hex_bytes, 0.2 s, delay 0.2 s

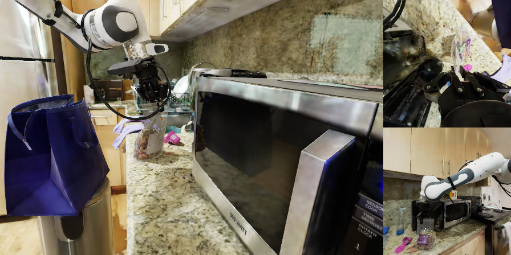R -110 138 714, 28 95 13, -82 17 55, 23. Camera 307, 1 27 96, 100 -4 0

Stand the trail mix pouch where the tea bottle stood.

7F88017F18008008008B5
